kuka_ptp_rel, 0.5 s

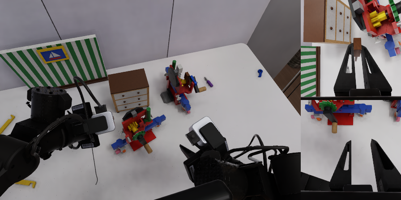R joints 73 82 -69 41 -40 42, 187 -104 199, 72 23 -65, 31 -95 0, 26. L joints -33 93 -76 25 -16 61, 311 79 187, 41 -61 -68, -86 -2 -50, 9. Camera 58 25 663, 51 -13 -85, -26 -97 0

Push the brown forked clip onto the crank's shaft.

R: GRIP(26.4)
L: PTP_REL {A1 -4.03, A2 -0.39, A3 3.46, A4 -8.10, A5 -6.52, A6 -21.71}
L: GRIP(0.0)
